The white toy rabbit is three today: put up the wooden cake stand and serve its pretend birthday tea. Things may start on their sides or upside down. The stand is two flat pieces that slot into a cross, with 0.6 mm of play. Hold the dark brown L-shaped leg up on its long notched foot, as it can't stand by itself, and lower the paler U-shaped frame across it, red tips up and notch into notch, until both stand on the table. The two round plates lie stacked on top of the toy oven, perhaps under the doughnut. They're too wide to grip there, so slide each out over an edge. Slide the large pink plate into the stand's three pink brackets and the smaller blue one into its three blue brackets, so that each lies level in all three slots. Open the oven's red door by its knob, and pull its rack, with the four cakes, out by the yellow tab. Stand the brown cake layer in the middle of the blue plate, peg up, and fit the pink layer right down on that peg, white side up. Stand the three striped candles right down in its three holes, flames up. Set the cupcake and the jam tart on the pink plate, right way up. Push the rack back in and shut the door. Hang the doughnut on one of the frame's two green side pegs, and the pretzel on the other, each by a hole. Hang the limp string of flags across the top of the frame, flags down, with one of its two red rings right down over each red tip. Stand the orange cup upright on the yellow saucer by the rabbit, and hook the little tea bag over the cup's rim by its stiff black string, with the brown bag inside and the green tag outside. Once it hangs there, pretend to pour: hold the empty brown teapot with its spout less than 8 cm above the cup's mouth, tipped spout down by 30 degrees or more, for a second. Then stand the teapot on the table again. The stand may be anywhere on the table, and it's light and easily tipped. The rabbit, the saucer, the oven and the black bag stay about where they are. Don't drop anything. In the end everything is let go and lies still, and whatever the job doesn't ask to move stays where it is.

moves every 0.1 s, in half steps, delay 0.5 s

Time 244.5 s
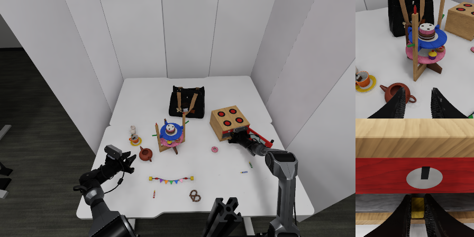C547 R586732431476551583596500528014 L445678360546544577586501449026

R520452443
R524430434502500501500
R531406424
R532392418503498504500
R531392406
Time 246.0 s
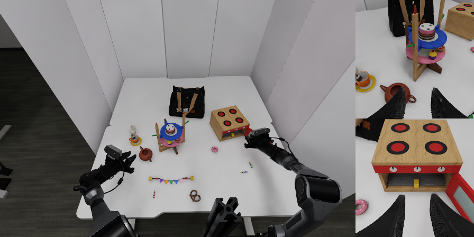C547 R596696399477549584596499527027 L445678360546544577586501449026

R641528511481538471500
R662540499471542468500
R671548485464544470500
R668556467455542474500
R662564452449540481500
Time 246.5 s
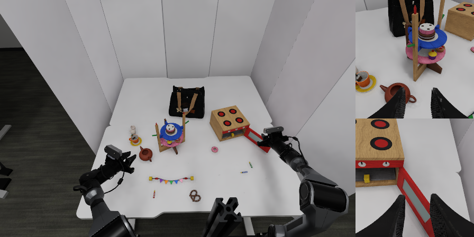C547 R617692399503550587598480508027 L445678360546544577586501449026

R627578443441528494500
R596588437439520507500
R549594443442500524500
R515596450447488537500
R479582470460470547500
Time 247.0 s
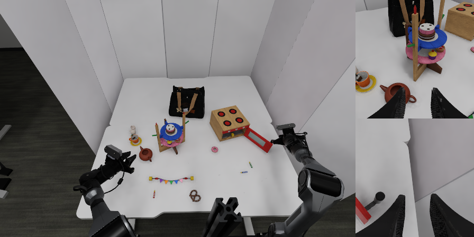C547 R648700400537562569590459489027 L445678360546544577586501449026

R455570488472458555500
R440544509490450555500
R432524523505444555500
R433498535521442550500
R437482541531442546500
